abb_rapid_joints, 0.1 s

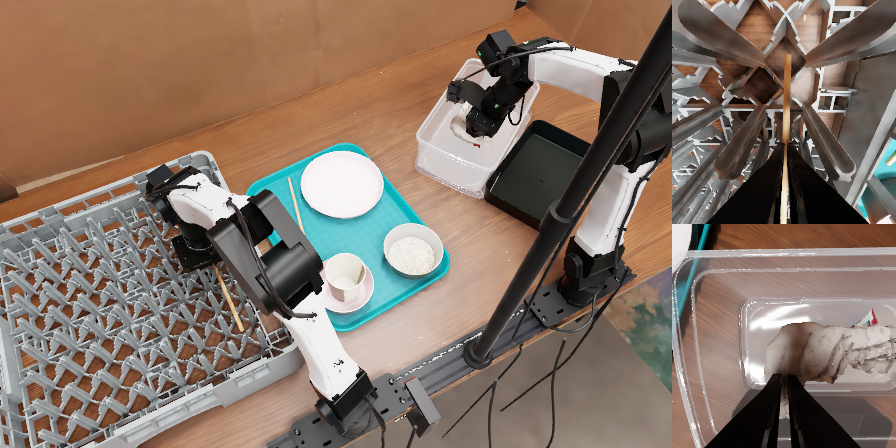R joints -6 104 78 -53 -8 -35, 385 -264 103, 23 12 -97, 50 -86 1, 4. L joints 16 116 86 -59 0 16, 371 353 60, 3 -1 -100, -1 -100 1, 6. Camera -155 363 941, 47 -25 -84, -47 -88 0
T_ROB_R: MoveAbsJ [-5.6,103.7,77.9,-52.6,-8.5,-34.6], vmax, fine, tool0;
T_ROB_R: g_MoveTo 3.9;
T_ROB_L: MoveAbsJ [16.5,115.7,86.0,-58.6,0.2,15.5], vmax, fine, tool0;
T_ROB_L: g_MoveTo 5.6;

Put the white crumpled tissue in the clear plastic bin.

T_ROB_R: MoveAbsJ [-5.4,106.3,71.5,-45.4,-8.9,-34.9], vmax, fine, tool0;
T_ROB_R: g_MoveTo 0.0;
T_ROB_L: MoveAbsJ [16.5,115.7,85.9,-58.5,0.2,15.5], vmax, fine, tool0;
T_ROB_L: g_MoveTo 0.0;
